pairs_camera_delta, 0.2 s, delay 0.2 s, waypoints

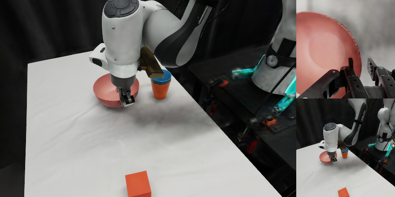R -83 7 668, -9 57 82, 39 78 -49, 29. Camera 522, 0 -73 -68

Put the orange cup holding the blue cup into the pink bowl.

position x=+3 y=-6 z=-8 rotation rx=-0.9 ry=+0.0 rz=-0.5 grip=+8
